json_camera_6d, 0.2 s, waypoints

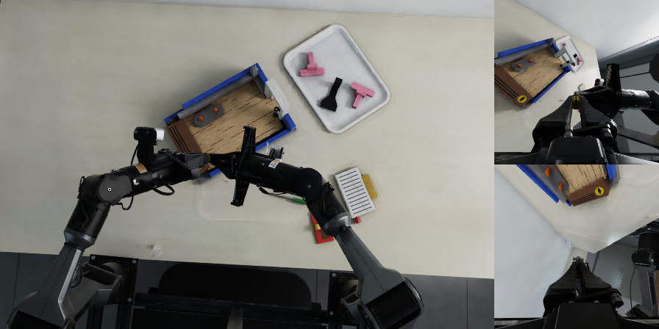R -66 -12 1063, -85 -24 48, -17 97 18, 7. L -99 -12 1047, 74 -26 62, 66 12 -74, 14. Camera 1315, 0 -14 -99
{"right": {"position": [-0.066, -0.012, 1.063], "rotation": [0.508, -0.075, 0.858, -0.168, 0.968, 0.184], "gripper": 0.007}, "left": {"position": [-0.099, -0.012, 1.047], "rotation": [-0.121, -0.957, -0.263, 0.660, 0.120, -0.741], "gripper": 0.014}}

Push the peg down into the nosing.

{"right": {"position": [-0.066, -0.012, 1.063], "rotation": [0.508, -0.075, 0.858, -0.168, 0.968, 0.184], "gripper": 0.000}, "left": {"position": [-0.099, -0.012, 1.047], "rotation": [-0.120, -0.956, -0.266, 0.660, 0.123, -0.741], "gripper": 0.000}}
